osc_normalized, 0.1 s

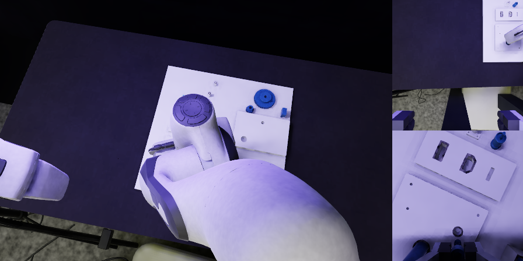R 501 1 52, -1 0 -100, 45 -90 0, 11. L 326 253 314, -1 -1 -100, 1 -100 1, 78. Camera 305 -50 807, 33 7 -94, 22 -98 0

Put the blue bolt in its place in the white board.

[0.000, 0.000, 0.003, 0.000, 0.000, 0.000, 1.00, 0.000, 0.000, 0.000, 0.000, 0.000, 0.000, -1.00]
